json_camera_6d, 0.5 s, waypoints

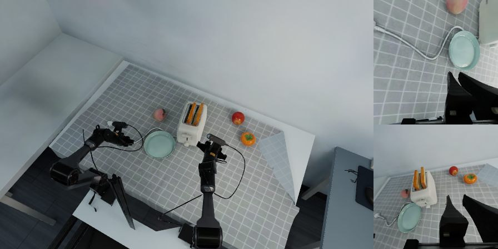R 127 91 1239, 19 -39 90, 90 44 0, 31. L -315 100 1408, 36 25 90, 92 8 -39, 18. Camera 1367, 0 -53 -85
{"right": {"position": [0.127, 0.091, 1.239], "rotation": [0.399, -0.806, -0.437, 0.896, 0.444, -0.001], "gripper": 0.031}, "left": {"position": [-0.315, 0.100, 1.408], "rotation": [0.168, -0.964, 0.204, 0.918, 0.078, -0.388], "gripper": 0.018}}

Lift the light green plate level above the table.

{"right": {"position": [0.054, 0.003, 1.332], "rotation": [0.348, -0.859, -0.376, 0.933, 0.355, 0.053], "gripper": 0.030}, "left": {"position": [-0.279, 0.074, 1.476], "rotation": [0.115, -0.840, 0.530, 0.891, -0.149, -0.429], "gripper": 0.018}}
